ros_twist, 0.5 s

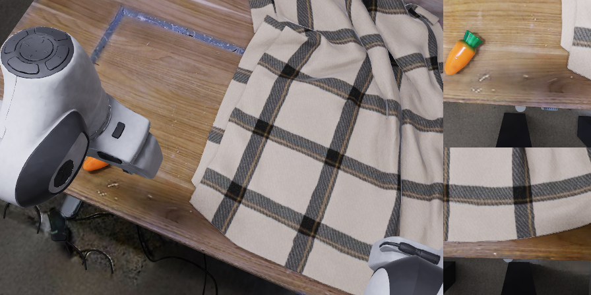R 325 -250 298, -2 1 -100, 1 -100 -1, 78. L 327 257 301, -1 0 -100, 1 -100 0, 78. Camera 153 -10 991, 34 14 -93, 38 -93 0

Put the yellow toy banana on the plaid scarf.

right_twist: {linear: {x: 0.000, y: 0.000, z: 0.000}, angular: {x: 0.00, y: 0.00, z: 0.00}}
right_gripper: {position: 0.078}
left_twist: {linear: {x: 0.052, y: 0.093, z: -0.101}, angular: {x: 0.00, y: 0.00, z: 0.19}}
left_gripper: {position: 0.078}
